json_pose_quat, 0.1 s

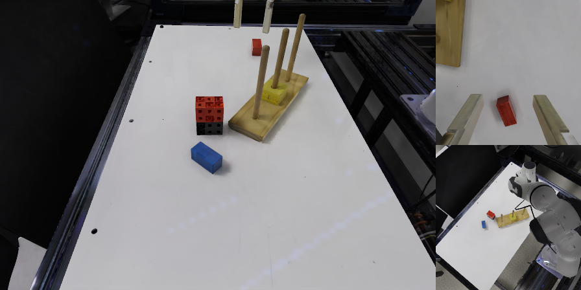R 458 -265 113, 0 1 -100, 93 -38 -1, 65. Camera 562 454 402, -2 -68 -73, -100 1 2
{"arm": {"position": [0.458, -0.265, 0.113], "rotation": [0.004, -0.830, -0.558, -0.001], "gripper": 0.065}}

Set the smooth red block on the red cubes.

{"arm": {"position": [0.434, -0.319, 0.085], "rotation": [0.000, -0.747, -0.665, -0.005], "gripper": 0.066}}
